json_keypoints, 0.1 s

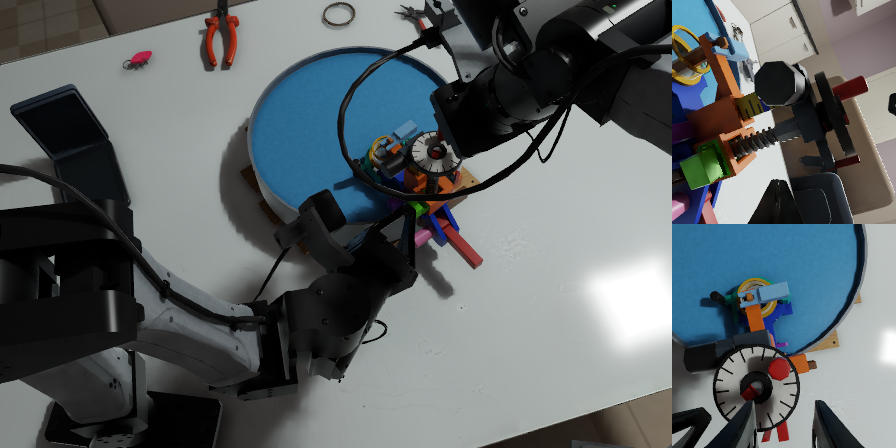R 298 -42 234, 39 28 -88, 56 -83 -1, 29. L 232 8 149, 92 -37 -11, -7 -45 89, 0. Camera -88 -1 737, 46 12 -88, 13 -99 -7
{"right": {"points": [251.8, -75.5, 339.5, 284.2, -22.4, 234.1, 311.8, -62.6, 233.5]}, "left": {"points": [121.2, 52.0, 161.8, 231.4, 3.5, 157.8, 232.8, 12.5, 139.9]}}

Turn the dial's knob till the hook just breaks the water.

{"right": {"points": [248.6, -70.8, 347.7, 283.4, -17.7, 243.0, 310.7, -57.8, 243.0]}, "left": {"points": [112.2, 53.2, 149.6, 226.0, 14.0, 145.4, 227.3, 24.8, 128.6]}}
